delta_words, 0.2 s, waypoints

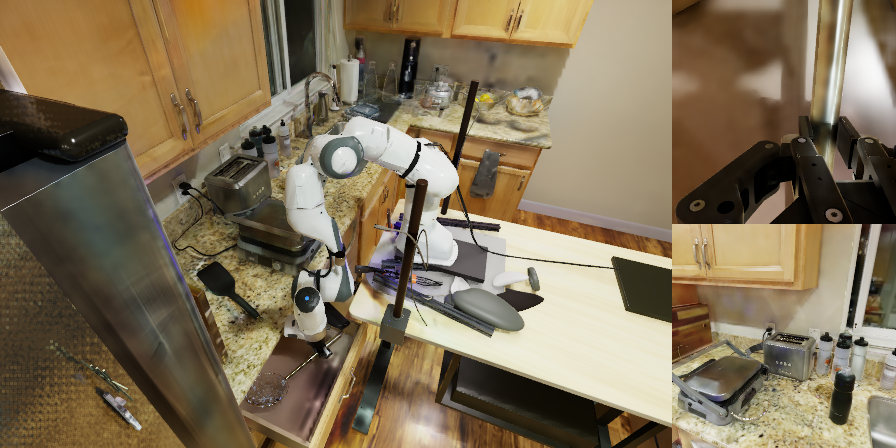R -59 1078 617, 6 99 12, 66 5 -75, 20. Camera 964, 0 64 77, 100 0 0

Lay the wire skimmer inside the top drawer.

R right 4 down 19 near 5 cw 3 tipright 1 close 20
